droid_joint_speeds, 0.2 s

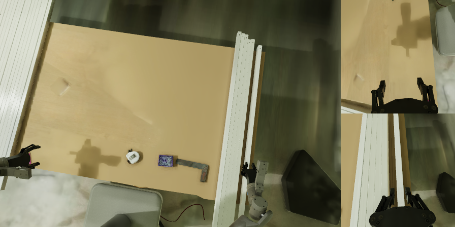R joints 5 45 22 -60 8 34 45, 468 -616 84, 69 2 -72, 2 -100 -1, 25. L joints -33 107 61 -118 -26 -10 -35, 333 328 183, 38 -47 -80, -91 -3 -42, 71. Camera 360 -260 1466, 20 4 -98, 18 -98 0

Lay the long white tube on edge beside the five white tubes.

[-0.55, -0.07, 0.61, -0.63, 0.19, 0.03, 0.06, 0.29, 0.00, 0.00, 0.00, 0.00, 0.00, 0.00, 0.00, 0.00]
